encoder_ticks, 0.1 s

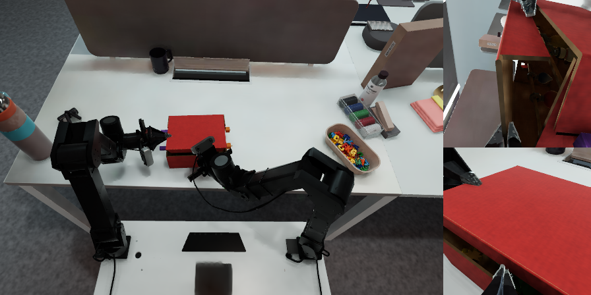R joints 59 99 40 38 20 6, 285 58 98, 73 58 -36, 62 -78 0, 0. L joints 7 110 41 49 85 102, 353 169 108, 21 -98 -4, -16 1 -99, 2. Camera -182 -1 871, 54 -2 -84, 0 -100 3
2723,3179,2498,2476,2270,2115,0,2130,3295,2514,2610,3021,3211,2

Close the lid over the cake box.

2729,3186,2497,2496,2281,2117,0,2131,3320,2506,2686,3029,3194,0
